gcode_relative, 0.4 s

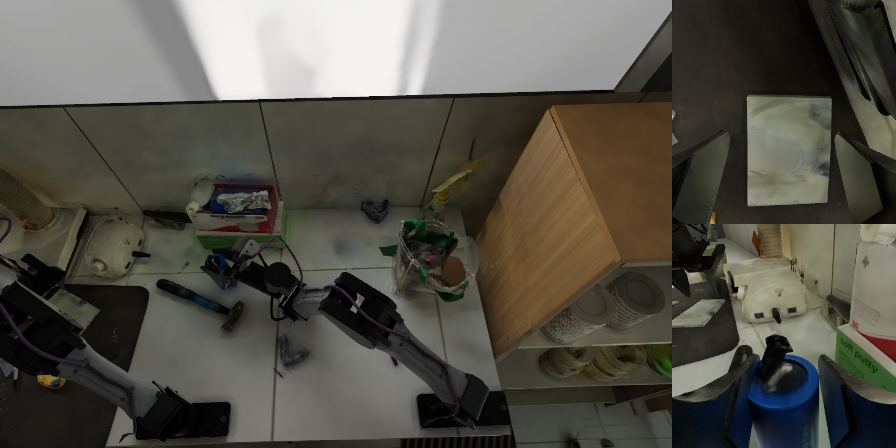R 349 270 102, 40 88 26, 92 -39 -9, 48. L 280 692 45, 22 34 -91, 84 -54 0, 87. Camera -91 -28 991, 51 -1 -86, -4 -100 0

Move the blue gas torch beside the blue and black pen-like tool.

T1 G91 G1 X-0.9 Y0.4 Z-1.0 A-0.1 B0.1 C0.0 S12.3
T2 G91 G1 X0.5 Y0.7 Z0.3 A0.2 B-0.1 C0.0 S86.8
